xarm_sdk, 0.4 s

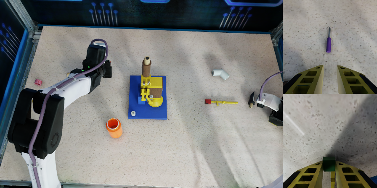R 331 -482 14, -2 -6 -100, 85 -53 2, 17. L 529 211 48, 70 2 -71, 0 -100 -2, 18. Camera 34 34 826, 43 1 -90, 4 -100 1
right.set_servo_cartesian([331.4, -481.6, 14.2, 179.0, 3.5, 58.1])
right.set_gripper_position(155)
left.set_servo_cartesian([529.4, 211.2, 47.9, -178.5, -44.4, -0.9])
left.set_gripper_position(167)

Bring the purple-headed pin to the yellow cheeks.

right.set_gripper_position(0)
left.set_servo_cartesian([531.3, 214.0, 41.7, -180.1, -44.6, 0.8])
left.set_gripper_position(157)
